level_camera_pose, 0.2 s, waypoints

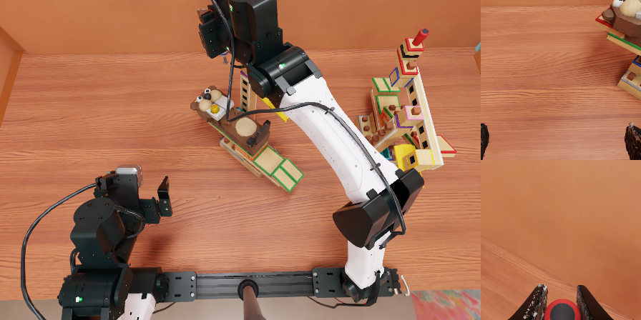R -66 417 460, -54 27 80, 83 -1 56, 17. L -210 581 160, 3 52 85, 100 -1 -2, 96. Camera 796, 0 94 34, 100 0 0
R484604365446527580583499556017 L448645290503552585600499498096

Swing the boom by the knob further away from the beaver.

R486605369448528581584500554014
